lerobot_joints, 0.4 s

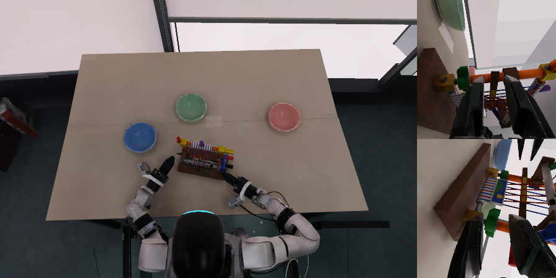R joints -23 -63 45 -10 -51 -12 -20, 273 -73 69, 58 78 -23, 1 28 96, 24. L joints -21 6 41 3 -90 69 0, 331 123 102, 82 -56 13, -14 3 99, 20. Camera -1 -8 1077, 39 -1 -92, -1 -100 0
{"right_j1.pos": -22.8, "right_j2.pos": -62.8, "right_j3.pos": 45.3, "right_j4.pos": -10.3, "right_j5.pos": -50.8, "right_j6.pos": -12.1, "right_j7.pos": -20.4, "right_grip.pos": 30, "left_j1.pos": -20.9, "left_j2.pos": 6.2, "left_j3.pos": 41.3, "left_j4.pos": 3.3, "left_j5.pos": -89.6, "left_j6.pos": 69.4, "left_j7.pos": -0.4, "left_grip.pos": 24}

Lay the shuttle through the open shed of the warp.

{"right_j1.pos": -22.8, "right_j2.pos": -62.8, "right_j3.pos": 45.3, "right_j4.pos": -10.3, "right_j5.pos": -50.8, "right_j6.pos": -12.1, "right_j7.pos": -20.4, "right_grip.pos": 30, "left_j1.pos": -18.4, "left_j2.pos": 8.7, "left_j3.pos": 43.8, "left_j4.pos": 3.1, "left_j5.pos": -93.6, "left_j6.pos": 72.4, "left_j7.pos": -0.6, "left_grip.pos": 25}
